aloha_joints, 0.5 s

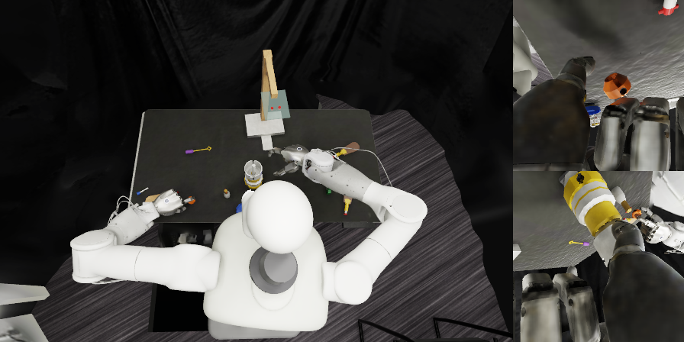R joints 90 -46 -22 99 -74 1 -5, 442 -6 173, -17 53 -83, -94 -34 -3, 75, tips -52 -59 203, -49 -145 202, -17 -80 100, 3 -81 93, 21 -87 83. L joints -2 -83 35 89 -139 -55 10, 272 372 45, 30 -26 -92, 69 -61 40, 44, tips -38 77 200, -37 130 200, -13 80 100, 8 81 93, 26 87 83. Camera 1 43 1275, 35 2 -94, 9 -100 1
[-0.029, -1.451, 0.610, 1.555, -2.432, -0.958, 0.175, 0.46, -0.038, 0.077, 0.200, -0.037, 0.130, 0.200, -0.013, 0.080, 0.100, 0.008, 0.081, 0.093, 0.026, 0.087, 0.083, 1.563, -0.797, -0.382, 1.722, -1.298, 0.026, -0.082, 0.79, -0.052, -0.059, 0.203, -0.049, -0.145, 0.202, -0.017, -0.080, 0.100, 0.003, -0.081, 0.093, 0.021, -0.087, 0.083]

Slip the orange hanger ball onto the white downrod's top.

[-0.031, -1.458, 0.609, 1.559, -2.432, -0.961, 0.171, 0.09, -0.033, 0.088, 0.196, -0.033, 0.118, 0.197, -0.013, 0.080, 0.100, 0.008, 0.081, 0.093, 0.026, 0.087, 0.083, 1.563, -0.797, -0.382, 1.722, -1.298, 0.026, -0.082, 0.82, -0.051, -0.059, 0.203, -0.048, -0.145, 0.202, -0.017, -0.080, 0.100, 0.003, -0.081, 0.093, 0.021, -0.087, 0.083]
